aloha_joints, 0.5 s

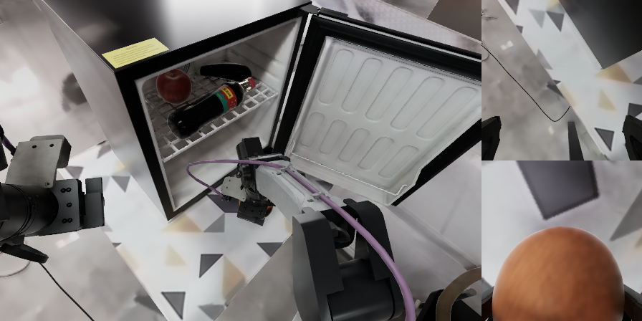R joints 4 102 66 -45 9 -58, 348 -156 73, 17 -15 -97, 85 -48 23, 68. L joints 14 73 91 -79 5 12, 272 202 319, 49 3 -87, 2 -100 -2, 90. Camera 53 -3 697, 58 -18 -80, -18 -98 8
[0.241, 1.278, 1.591, -1.377, 0.088, 0.206, 1.00, 0.061, 1.776, 1.147, -0.777, 0.164, -1.008, 0.76]

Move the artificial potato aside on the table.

[0.241, 1.278, 1.591, -1.377, 0.088, 0.206, 1.00, 0.219, 1.738, 1.107, -0.888, 0.293, -0.370, 0.71]
